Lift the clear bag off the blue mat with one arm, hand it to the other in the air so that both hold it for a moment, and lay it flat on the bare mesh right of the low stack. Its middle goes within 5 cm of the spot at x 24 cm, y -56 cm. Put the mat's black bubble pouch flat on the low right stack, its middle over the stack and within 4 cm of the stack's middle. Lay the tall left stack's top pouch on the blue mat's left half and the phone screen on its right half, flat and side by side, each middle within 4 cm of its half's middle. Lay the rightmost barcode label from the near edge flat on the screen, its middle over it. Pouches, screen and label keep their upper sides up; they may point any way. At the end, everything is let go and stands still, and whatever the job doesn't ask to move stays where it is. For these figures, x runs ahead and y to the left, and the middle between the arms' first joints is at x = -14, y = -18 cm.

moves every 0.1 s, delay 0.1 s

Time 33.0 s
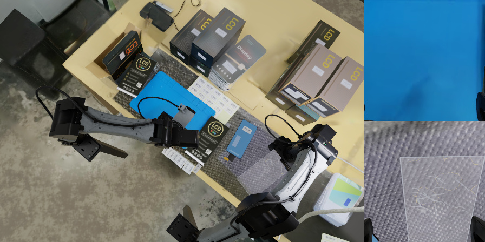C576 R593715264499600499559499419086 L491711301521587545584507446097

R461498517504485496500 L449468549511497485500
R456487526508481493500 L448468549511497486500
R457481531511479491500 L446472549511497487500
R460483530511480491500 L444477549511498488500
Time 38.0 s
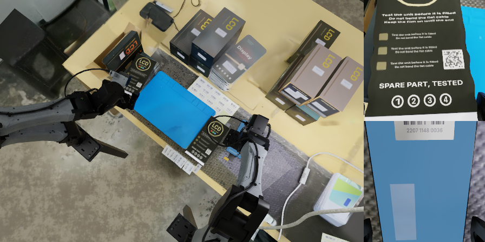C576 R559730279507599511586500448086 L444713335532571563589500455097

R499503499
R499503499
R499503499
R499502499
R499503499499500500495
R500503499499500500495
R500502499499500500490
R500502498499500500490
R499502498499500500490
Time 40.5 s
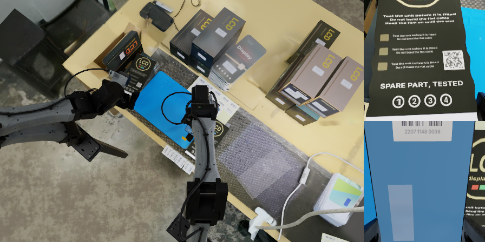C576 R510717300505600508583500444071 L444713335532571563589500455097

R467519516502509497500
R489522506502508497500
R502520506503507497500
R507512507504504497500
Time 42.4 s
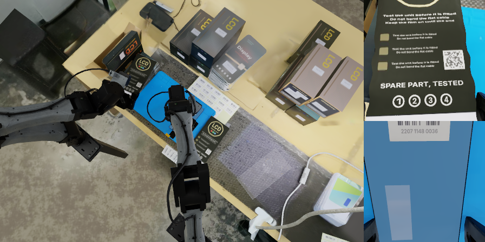C576 R501729300508600504578497438085 L444713335531571563589500455093

R500466510505500499500 L500500500500500500490
R504454491504500500500 L500500500500500500490
R506449463 L500500500500500500490
R511460432497498502500 L504487497500501500490
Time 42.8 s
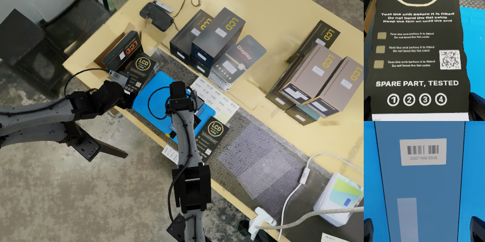C576 R503724302510599510577498436085 L444713335531571563589500455082

R513465421499497502500 L507473494500501500490
R514476419501496502500 L526475478500508500490
R513484423502495502500 L546480465500514499490
R512491430503495503500 L552503458500516499495
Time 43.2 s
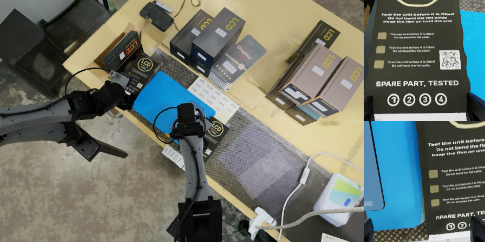C576 R511719275511599506576496435085 L451708329537571559584500446079

R511495434503495503500 L550520461500514500495
R507498448503495503500 L534533479501506497495
R502502460502494503500 L523539493501501494505
R497499479502494503500 L513534503502498492500
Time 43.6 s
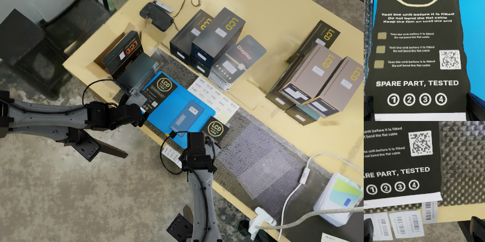C576 R516720257512599508576496435085 L461720317541575552575504434078

R494497489501494503500 L512524505502497492500
R492493495501495503500 L516510505502498490500
R492492494501495503500 L513508504501498492500
R492492492500496503500 L509505503501499494500
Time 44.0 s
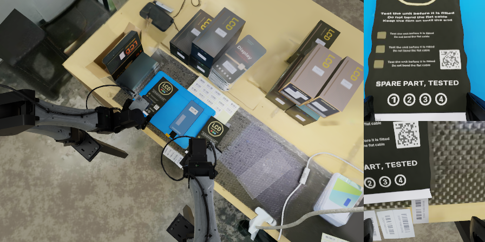C576 R517721256512599510576497436085 L462728318543573553576502435078

R492492491499496503500 L507503502501499496500
R493493491499496503500 L505501502
R494497492498497503500 L505500502
R495500494498498503500 L504500502
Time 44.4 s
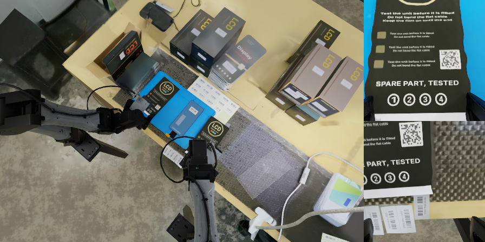C576 R516719255510599512578499437085 L463728318544572553576501435078

R497501496 L504500502
R498501498 L503500502
L502500501
hold
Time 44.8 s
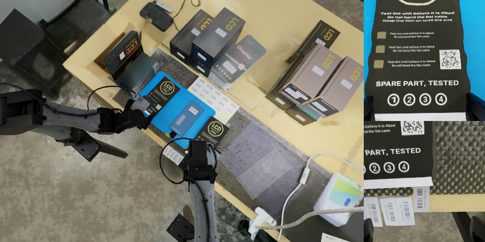C576 R515719254508599510579500438085 L463728318545571554576500435078

hold
hold
hold
R500511501500501499460
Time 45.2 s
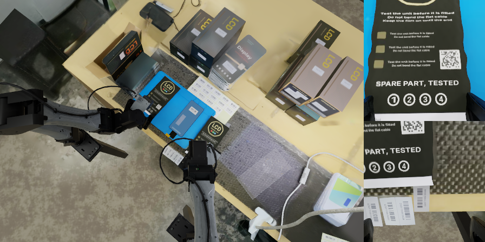C576 R515720254508599510579500438085 L464729318545571554577500436078

R499523500500501499460
R499530500500501499466
R500532503500501499486
R500527507501502499493
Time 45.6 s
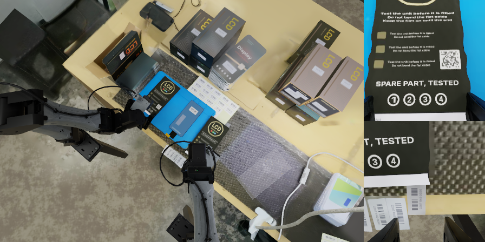C576 R515726251508599507579498439033 L464728318545571554577500436078

R501522509502502499500
R501514509503502499500
R501508507
R500505506
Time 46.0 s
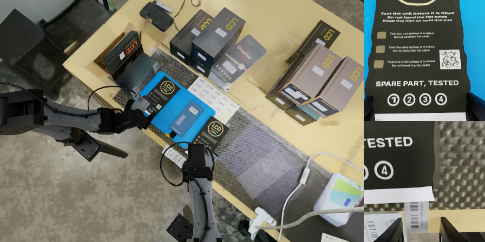C576 R515731253508599509579500438033 L464728318545571554577500436078

R500504504
R500504502
R501505502
R501504501
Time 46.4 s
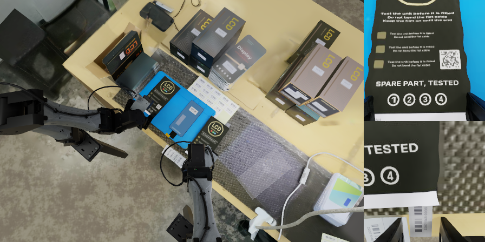C576 R514731253508599510578500438033 L464728318545571554577500436078

R501503500
R501503500
R501503500
R501503500499500499495 L500500500500500500520
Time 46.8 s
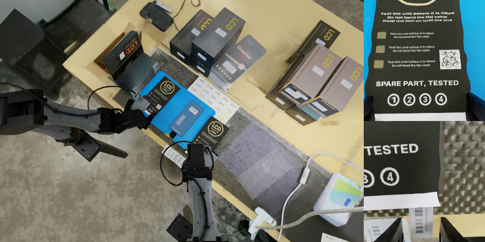C576 R514731253508599510578500437033 L464728318545571554577500436078

R501503500499500499495 L500500500500500500520
R502503500499500499490 L499486499499500500513
R502503499498500499490 L499471499
R502503499498500500490 L493453493
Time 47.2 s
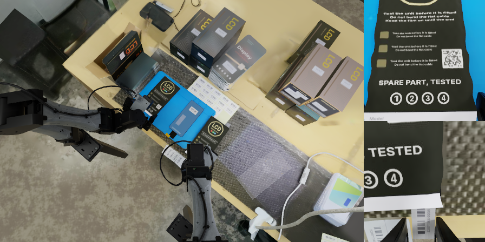C576 R514731254508599511578500438021 L463726318543572554577502436097

R502503498498500500490 L486443486
R502492497498500500491 L476456483
R501480497498500500492 L471474482499500505500
R501466498499500500495 L475493489499499507500
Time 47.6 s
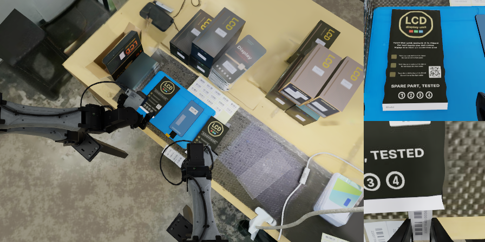C576 R514731254508599509578499438018 L461708315549568555577496436097

R501453501500500500505 L482501495499499507500
R498451516 L491501499499499504500
R495456528500500501500 L497497499
R491473546 L500495499
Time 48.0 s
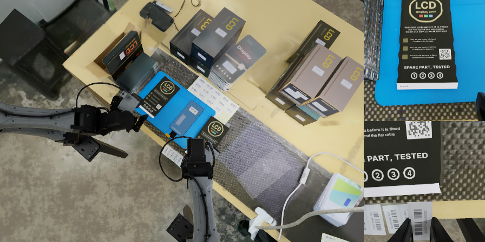C576 R514718259508599511578500437018 L456710313543572554577502436097

R487489558495500502500 L501495499
R484499564494500503500 L502495499
R484499567495501503500 L502496500
R483496567496501504500 L502497500
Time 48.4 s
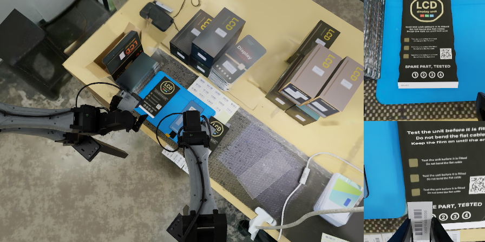C576 R510718283508599508578499437018 L456709313543572554577501437097

R482494567496501504500 L502499499
R484505553495500504500
R486516539494500504500
R491523512493500503500
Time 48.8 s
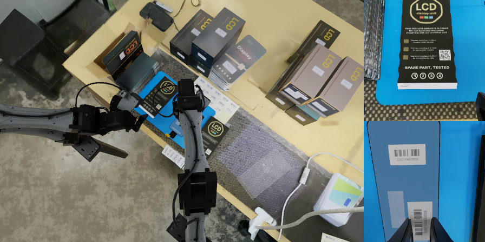C576 R506721307506599508578501437018 L456708313543572554578501437097

R494522499494500503500
R496515493496500503500
R496512496498500502500
R496508498
